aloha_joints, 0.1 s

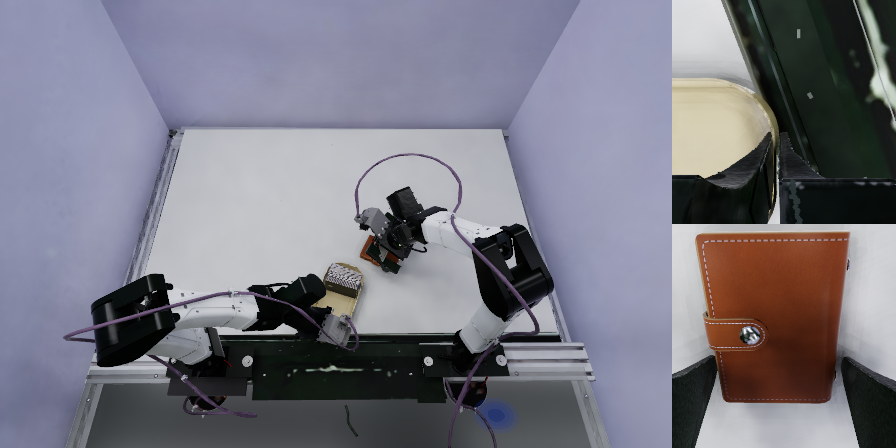R joints 24 97 53 -27 -14 -35, 282 -147 18, 18 36 -91, 89 -46 -1, 85. L joints -66 77 25 0 26 37, 64 24 23, -17 -68 -71, -94 34 -10, 3. Camera -164 13 953, 50 -1 -86, 0 -100 1
[-1.150, 1.344, 0.442, -0.002, 0.449, 0.645, 0.03, 0.427, 1.696, 0.923, -0.463, -0.251, -0.608, 0.99]

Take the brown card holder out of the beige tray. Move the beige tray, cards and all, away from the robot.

[-1.150, 1.344, 0.442, -0.002, 0.449, 0.645, 0.00, 0.429, 1.692, 0.929, -0.474, -0.250, -0.607, 1.00]
